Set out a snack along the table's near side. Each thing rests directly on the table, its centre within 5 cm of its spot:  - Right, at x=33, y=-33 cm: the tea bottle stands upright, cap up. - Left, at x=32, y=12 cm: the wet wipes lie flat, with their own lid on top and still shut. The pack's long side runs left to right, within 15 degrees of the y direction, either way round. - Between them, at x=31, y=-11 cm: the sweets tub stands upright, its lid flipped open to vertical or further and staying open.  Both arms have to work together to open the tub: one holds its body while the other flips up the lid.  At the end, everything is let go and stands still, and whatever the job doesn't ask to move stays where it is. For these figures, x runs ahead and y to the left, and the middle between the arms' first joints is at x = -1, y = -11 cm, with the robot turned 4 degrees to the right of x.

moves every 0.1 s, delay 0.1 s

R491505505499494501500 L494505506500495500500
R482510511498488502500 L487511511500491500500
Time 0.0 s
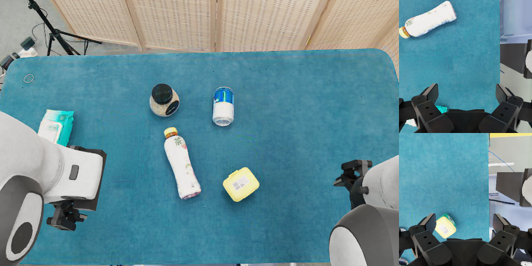C569 R564646265497600498493498400085e557561148 L440648273500600498493498400085e431561157

R470516518497481503500 L479517518500485500500
R462522524496477503500 L473525523499482501500
R466520522496481503500 L476525520498484501500
R465521524495480504500 L475528522498484501500
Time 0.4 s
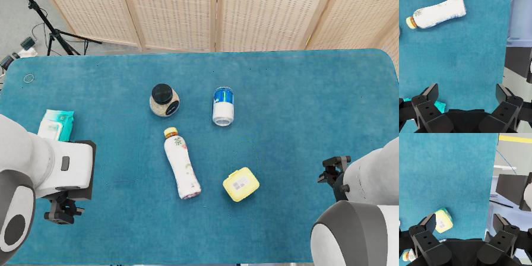C569 R557649268497600497509497400085e559559152 L435650276501600500505500400085e432560159

R464521525495478505500 L474528524498482501500
R470517522495481505500 L478523521498485501500
R467519523495480505500 L475523522498484501500
R464520524495478505500 L473524524498483502500
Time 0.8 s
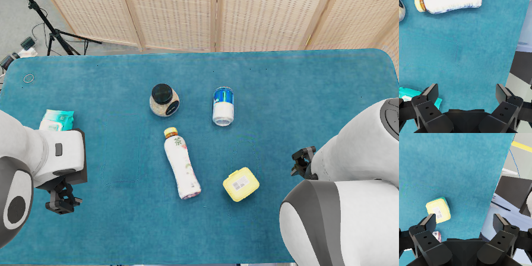C569 R549655273496600492528494404085e560556163 L429657281502600500521500402085e434557167

R468517521496481504500 L477520522498485502500
R465519523496480504500 L475523524498484502500
R463521524495479505500 L473524526498483502500
R468518521496482505500 L476522522498485502500
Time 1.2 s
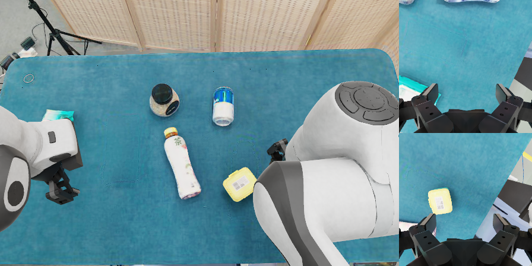C569 R540659279496599488546492412085e559554174 L424661286502600501536500407085e434555175

R466520522495481505500 L474524523497485501500
R463521524495478505500 L472525525498483501500
R468518521496481504500 L475522522498485501500
R465520523496480504500 L474524524498484501500
